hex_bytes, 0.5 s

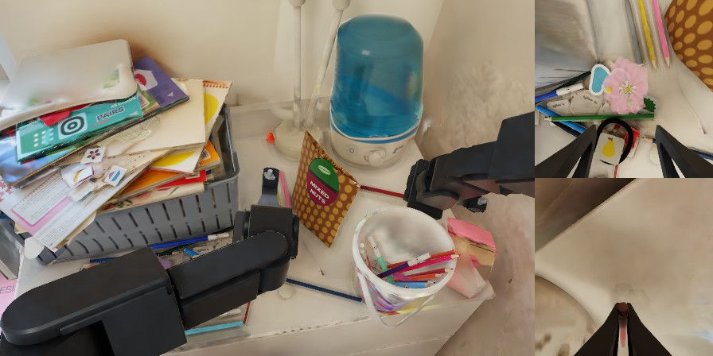R 291 739 542, -8 90 42, -30 38 -87, 7. L -7 688 412, -6 91 41, 100 9 -5, 58. Camera 765, 0 78 63, 100 0 0

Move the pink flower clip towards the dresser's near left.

7FC8017FD7FC8047FAFDF8017FB80580080080069E
